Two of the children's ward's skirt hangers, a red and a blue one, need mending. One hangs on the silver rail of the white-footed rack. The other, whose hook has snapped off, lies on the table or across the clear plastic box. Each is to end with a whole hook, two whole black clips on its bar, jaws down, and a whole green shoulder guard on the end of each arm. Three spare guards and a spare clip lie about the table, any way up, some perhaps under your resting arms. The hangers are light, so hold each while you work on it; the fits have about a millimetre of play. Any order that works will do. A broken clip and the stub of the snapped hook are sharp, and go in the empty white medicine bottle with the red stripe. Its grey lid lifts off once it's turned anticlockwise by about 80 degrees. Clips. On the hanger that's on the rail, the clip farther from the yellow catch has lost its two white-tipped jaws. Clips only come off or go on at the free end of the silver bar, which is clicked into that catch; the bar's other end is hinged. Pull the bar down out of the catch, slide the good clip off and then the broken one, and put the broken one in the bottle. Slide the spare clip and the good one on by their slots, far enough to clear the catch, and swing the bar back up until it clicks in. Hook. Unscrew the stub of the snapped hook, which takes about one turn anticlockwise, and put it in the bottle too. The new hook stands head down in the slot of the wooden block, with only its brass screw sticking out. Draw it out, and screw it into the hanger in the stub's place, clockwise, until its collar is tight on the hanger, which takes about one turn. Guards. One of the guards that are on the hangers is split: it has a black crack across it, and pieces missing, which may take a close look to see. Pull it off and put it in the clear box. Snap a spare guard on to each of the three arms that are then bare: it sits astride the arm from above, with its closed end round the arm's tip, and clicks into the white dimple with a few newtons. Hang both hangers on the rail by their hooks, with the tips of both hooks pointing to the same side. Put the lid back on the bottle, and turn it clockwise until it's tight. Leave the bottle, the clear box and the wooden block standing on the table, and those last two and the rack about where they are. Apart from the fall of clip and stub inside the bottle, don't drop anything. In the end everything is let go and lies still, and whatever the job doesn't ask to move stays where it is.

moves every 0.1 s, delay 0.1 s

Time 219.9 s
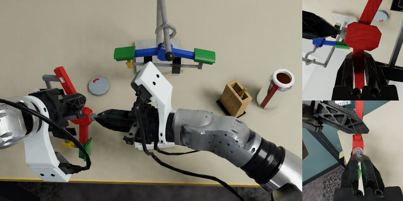C562 R478624307405520524530539587005e556619271 L467623314535573559408540505014e422600257

L500499502
L500499501
hold
hold
hold
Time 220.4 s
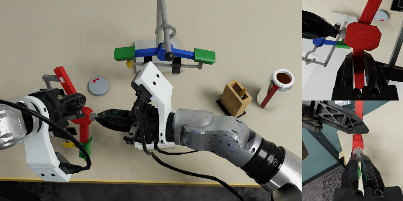C562 R478624307405520524530539587005e556619271 L467623315535572560408540505014e422600256

R499501499522495494496
R499501499545491489496 L499499501
R499501498562488485496
R500501498566487484496 L499500500
R500501498567487484496 L498500500
